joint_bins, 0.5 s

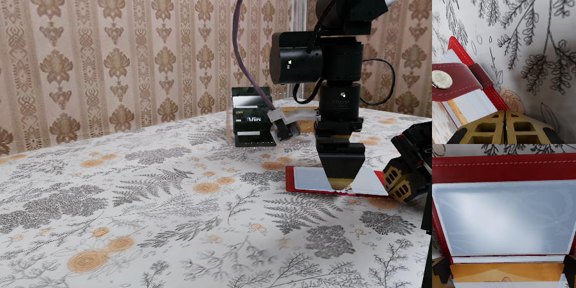R joints 55 130 101 -62 0 19, 247 40 22, -2 -2 -100, 57 -82 1, 91. L joints -77 97 38 -10 -34 36, 157 26 13, 61 -18 -77, -74 22 -63, 0. Camera -8 536 228, 69 -65 -30, -69 -73 0

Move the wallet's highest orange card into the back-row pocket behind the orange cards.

128 130 130 128 128 128 250 128 128 128 128 128 128 0
